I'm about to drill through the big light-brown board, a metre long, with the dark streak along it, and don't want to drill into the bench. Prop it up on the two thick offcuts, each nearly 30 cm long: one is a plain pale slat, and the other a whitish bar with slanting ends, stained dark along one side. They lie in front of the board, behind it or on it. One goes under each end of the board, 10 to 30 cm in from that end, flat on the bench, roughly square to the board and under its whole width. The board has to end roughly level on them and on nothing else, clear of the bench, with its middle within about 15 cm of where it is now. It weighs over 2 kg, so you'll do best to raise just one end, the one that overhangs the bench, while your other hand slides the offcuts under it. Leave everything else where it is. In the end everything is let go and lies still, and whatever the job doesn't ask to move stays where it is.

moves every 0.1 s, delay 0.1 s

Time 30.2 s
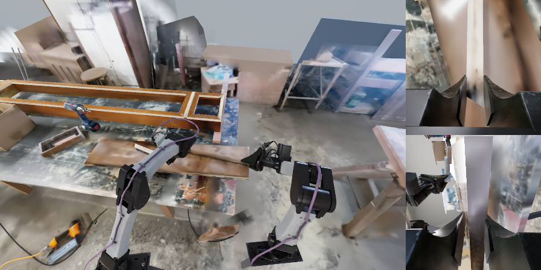C548 R540685368419530550531595493025 L436681373429559539547498588023

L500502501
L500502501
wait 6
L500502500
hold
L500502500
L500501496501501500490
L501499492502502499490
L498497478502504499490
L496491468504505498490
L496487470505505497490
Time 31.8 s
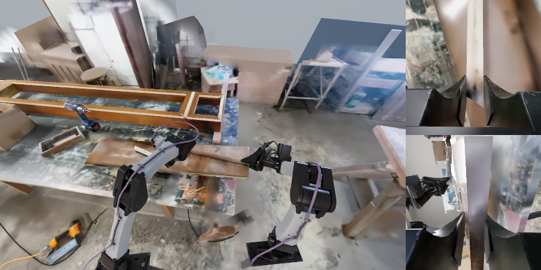C548 R540685368419530550531595493025 L435683368429559539549501587023

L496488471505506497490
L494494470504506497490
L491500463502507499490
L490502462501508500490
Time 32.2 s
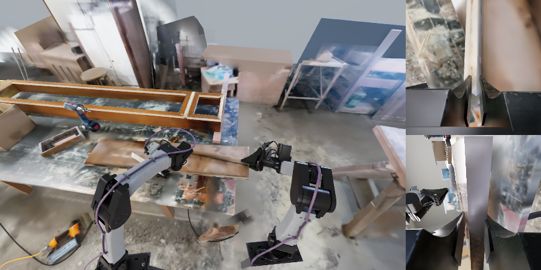C548 R540685368419530550531595493025 L433678355433559544553497585005

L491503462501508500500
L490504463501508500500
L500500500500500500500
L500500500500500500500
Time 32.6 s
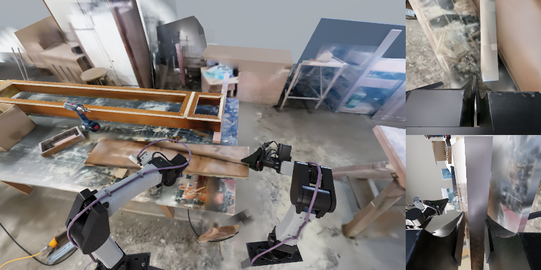C548 R540685368419530550531595493025 L430677343436559549559497580000

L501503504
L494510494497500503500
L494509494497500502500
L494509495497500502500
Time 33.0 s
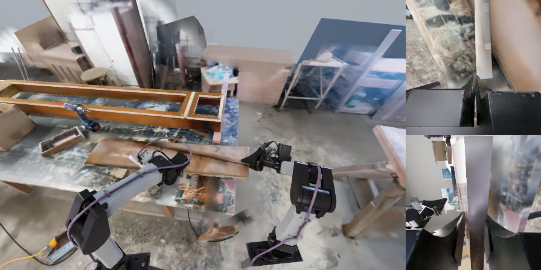C548 R540685368419530550531595493025 L432675344437559551560495580000

L494509495498500502500
L497509499502499499500
L502506505508498494500
L505502510516497488500
L506500513522496484500
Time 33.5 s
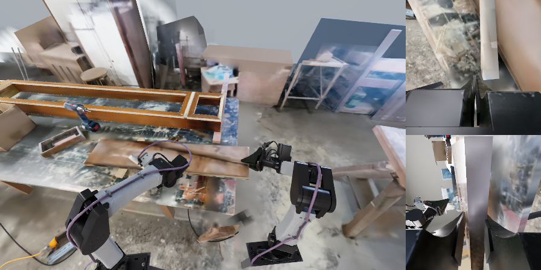C548 R540685368419530550531595493025 L430678343436559549560497580000

L505500512525495482500
L505500513527495481500
L505500513528495481514
L505499514528495480509
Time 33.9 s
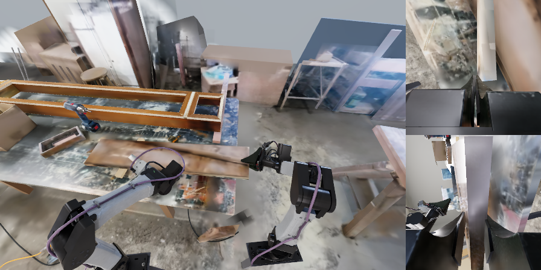C548 R540685368419530550531595493025 L429681342443557559554473579001

L506497514529495480519
L506496515529495480510
L506494513529495480520
L505493513530494479513
